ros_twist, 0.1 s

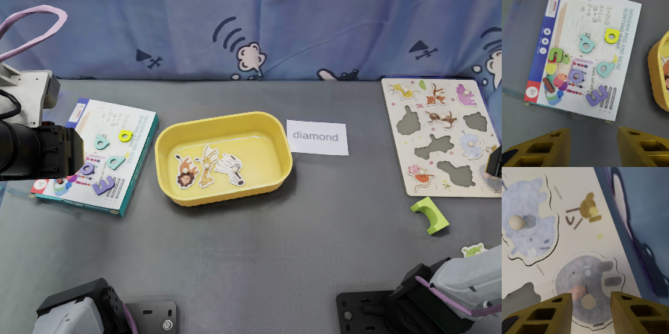R 238 -480 36, 31 -12 -94, -36 -93 -1, 26. L 216 275 187, 42 0 -91, 1 -100 1, 32. Camera -25 33 625, 44 -5 -90, -5 -100 3

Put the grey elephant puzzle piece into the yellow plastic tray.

right_twist: {linear: {x: -0.006, y: 0.002, z: -0.021}, angular: {x: 0.00, y: 0.00, z: 0.00}}
right_gripper: {position: 0.026}
left_twist: {linear: {x: 0.000, y: 0.000, z: 0.000}, angular: {x: 0.00, y: 0.00, z: 0.00}}
left_gripper: {position: 0.033}
